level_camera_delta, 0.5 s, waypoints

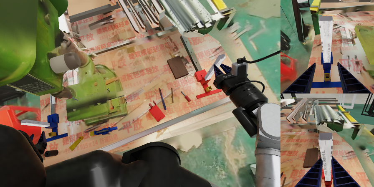R 270 616 304, -26 33 91, 96 -2 28, 22. L -589 700 19, -23 42 88, 97 -1 26, 53. Camera 843, -11 95 29, 99 11 0

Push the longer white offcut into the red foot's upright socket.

R506508497502501504478 L500500500500500500501
